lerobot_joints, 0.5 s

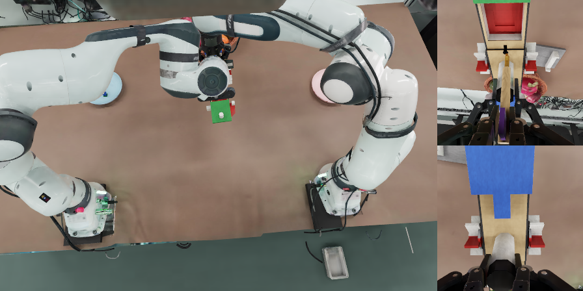R joints 39 27 8 -78 4 93 45, 421 -46 290, -26 -7 -96, 4 -100 6, 31. L joints -41 10 -29 -108 57 124 79, 387 -38 358, 70 -4 -71, -3 100 -9, 13. Camera -203 -15 1121, 34 -2 -94, -8 -100 -1
{"right_j1.pos": 38.8, "right_j2.pos": 27.0, "right_j3.pos": 8.2, "right_j4.pos": -78.3, "right_j5.pos": 3.7, "right_j6.pos": 93.1, "right_j7.pos": 45.1, "right_grip.pos": 36, "left_j1.pos": -41.1, "left_j2.pos": 10.1, "left_j3.pos": -28.9, "left_j4.pos": -107.8, "left_j5.pos": 57.2, "left_j6.pos": 124.3, "left_j7.pos": 78.6, "left_grip.pos": 15}

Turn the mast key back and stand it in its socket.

{"right_j1.pos": 38.8, "right_j2.pos": 27.2, "right_j3.pos": 8.0, "right_j4.pos": -78.4, "right_j5.pos": 3.6, "right_j6.pos": 93.6, "right_j7.pos": 45.0, "right_grip.pos": 0, "left_j1.pos": -41.1, "left_j2.pos": 10.6, "left_j3.pos": -28.8, "left_j4.pos": -107.5, "left_j5.pos": 57.4, "left_j6.pos": 124.3, "left_j7.pos": 78.6, "left_grip.pos": 0}
